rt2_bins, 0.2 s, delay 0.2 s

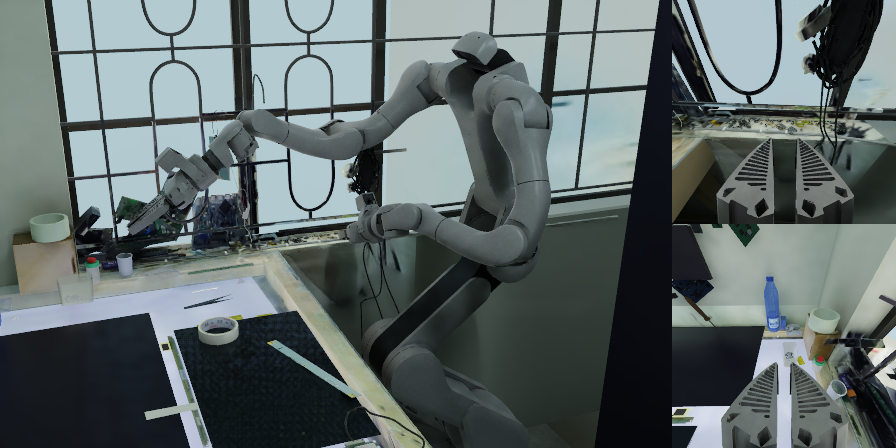R 859 -133 188, 80 0 -59, 0 -100 0, 21. L 246 -259 42, 3 -90 -44, -100 -4 1, 39. Camera 955 1633 814, -31 -89 -34, -94 33 0

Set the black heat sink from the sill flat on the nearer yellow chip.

0 128 128 128 128 128 128 207 127 127 128 128 128 125 170
